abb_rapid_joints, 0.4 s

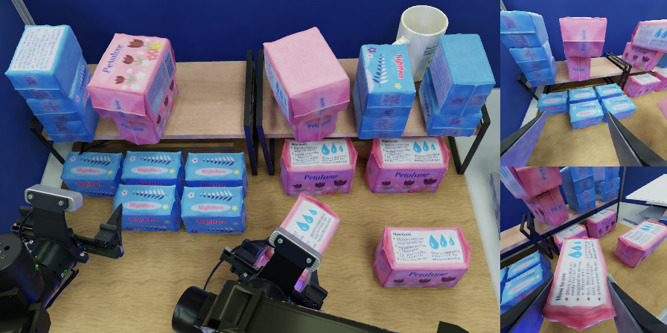R joints 68 117 93 -68 69 107, 297 -16 168, 84 -38 -39, -48 -85 -21, 70. L joints 9 51 31 7 19 7, 345 299 223, 94 -19 -27, -20 -98 -1, 88. Camera 5 -5 859, 54 8 -83, 5 -100 -6
T_ROB_R: MoveAbsJ [67.6,117.0,92.9,-68.4,68.9,107.4], vmax, fine, tool0;
T_ROB_R: g_MoveTo 70.5;
T_ROB_L: MoveAbsJ [9.3,50.9,31.3,6.5,19.2,6.6], vmax, fine, tool0;
T_ROB_L: g_MoveTo 88.3;

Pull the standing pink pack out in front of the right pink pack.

T_ROB_R: MoveAbsJ [68.8,123.9,85.7,-78.3,73.6,116.7], vmax, fine, tool0;
T_ROB_R: g_MoveTo 29.4;
T_ROB_L: MoveAbsJ [9.5,51.0,31.8,5.7,18.2,5.7], vmax, fine, tool0;
T_ROB_L: g_MoveTo 88.6;
